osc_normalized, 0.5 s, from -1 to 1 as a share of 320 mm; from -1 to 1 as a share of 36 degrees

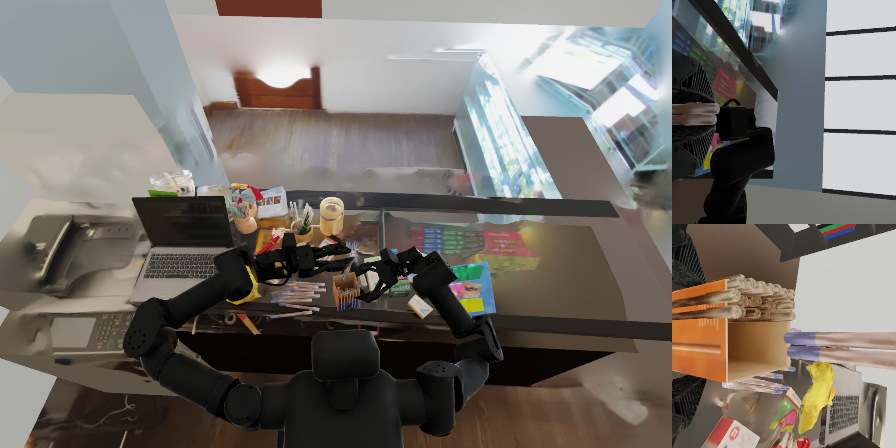R 386 -56 85, -18 83 -52, 98 20 -2, 72. L 399 -39 304, 21 -97 -13, -98 -21 2, 21. Camera -115 34 1206, 57 -3 -82, -3 -100 2

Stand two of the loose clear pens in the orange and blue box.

[0.000, 0.000, 0.000, 0.000, 0.000, 0.000, -0.36, 0.002, -0.002, -0.089, 0.004, -0.002, -0.002, 0.69]
